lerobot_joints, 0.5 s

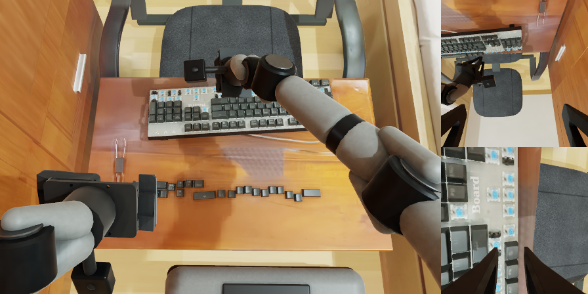R joints -51 -10 -55 -40 -14 19 -47, 583 111 78, 23 36 -90, 96 8 27, 24. L joints 46 78 109 -142 22 -68 -92, 277 247 350, 57 1 -82, 2 100 2, 89. Camera 148 95 852, 34 2 -94, 2 -100 -1
{"right_j1.pos": -50.9, "right_j2.pos": -10.4, "right_j3.pos": -54.7, "right_j4.pos": -40.1, "right_j5.pos": -13.9, "right_j6.pos": 19.2, "right_j7.pos": -46.6, "right_grip.pos": 26, "left_j1.pos": 45.9, "left_j2.pos": 78.2, "left_j3.pos": 109.2, "left_j4.pos": -141.8, "left_j5.pos": 21.7, "left_j6.pos": -67.9, "left_j7.pos": -91.7, "left_grip.pos": 99}

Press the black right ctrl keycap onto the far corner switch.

{"right_j1.pos": -49.7, "right_j2.pos": 9.0, "right_j3.pos": -71.9, "right_j4.pos": -85.9, "right_j5.pos": 3.7, "right_j6.pos": 45.9, "right_j7.pos": -27.5, "right_grip.pos": 26, "left_j1.pos": 45.9, "left_j2.pos": 78.2, "left_j3.pos": 109.2, "left_j4.pos": -141.8, "left_j5.pos": 21.7, "left_j6.pos": -67.9, "left_j7.pos": -91.7, "left_grip.pos": 99}
